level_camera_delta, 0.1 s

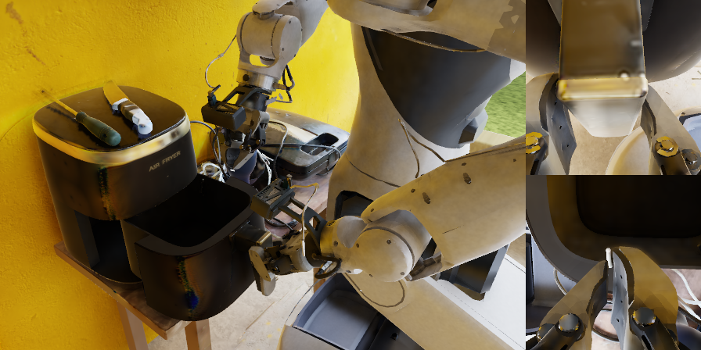R -51 399 690, -26 89 -37, -84 -2 54, 1. L 2 490 546, -70 52 48, 56 0 83, 42. Camera 619, 0 52 85, 100 0 0

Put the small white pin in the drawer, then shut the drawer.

R482501480499503500499 L500500500500500500458
